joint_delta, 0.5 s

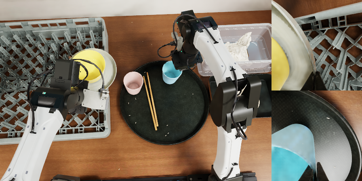R joints 10 128 114 -78 -3 0, 421 -164 100, -2 5 -100, 17 -98 -5, 5. L joints -11 77 64 -53 0 90, 304 192 170, 40 -8 -91, -90 18 -40, 2. Camera 28 28 885, 37 -1 -93, -5 -100 0

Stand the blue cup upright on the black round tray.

R491501471524497487495 L500500500500500500498
